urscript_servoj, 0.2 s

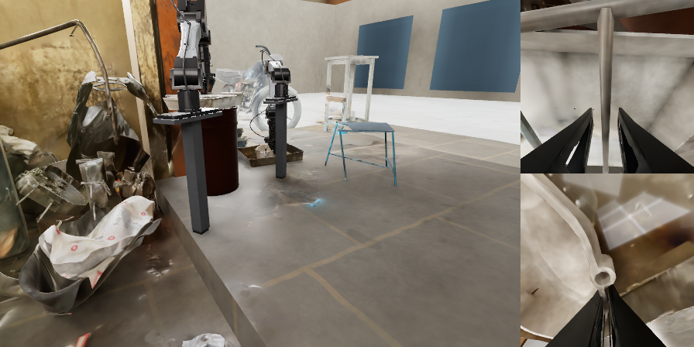R joints -56 170 70 9 0 24, 166 -555 56, -1 1 -100, -98 -19 1, 7. L joints -56 140 125 -76 1 -69, 262 -78 422, -3 2 -100, 23 -97 -2, 35. Camera -615 963 495, 47 -82 -32, -87 -50 -2
servoj([-0.9706, 2.9642, 1.2267, 0.1562, 0.0017, 0.4121]) # right
rq_move(236) # right
servoj([-0.9757, 2.4511, 2.1833, -1.3347, 0.0115, -1.2087]) # left
rq_move(165) # left

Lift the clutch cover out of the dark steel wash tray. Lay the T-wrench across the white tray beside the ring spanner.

servoj([-0.9753, 2.9334, 1.2070, 0.1465, -0.0049, 0.4047]) # right
rq_move(255) # right
servoj([-0.9777, 2.4498, 2.2204, -1.3635, 0.0035, -1.2067]) # left
rq_move(162) # left
